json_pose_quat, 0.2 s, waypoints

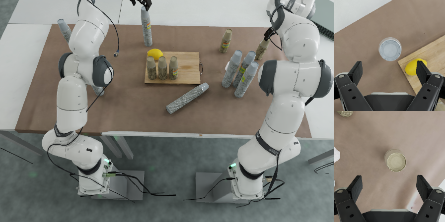R 654 -540 201, 14 8 -99, 53 -85 1, 83. L 756 171 298, 23 -13 -97, -49 -87 0, 83. Camera -272 -6 1130, 44 2 -90, 3 -100 -1
{"right": {"position": [0.654, -0.540, 0.201], "rotation": [0.020, -0.959, -0.272, -0.081], "gripper": 0.083}, "left": {"position": [0.756, 0.171, 0.298], "rotation": [0.033, 0.959, -0.252, 0.126], "gripper": 0.083}}

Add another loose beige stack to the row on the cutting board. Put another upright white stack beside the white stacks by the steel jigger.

{"right": {"position": [0.657, -0.546, 0.194], "rotation": [0.030, -0.958, -0.263, -0.111]}}
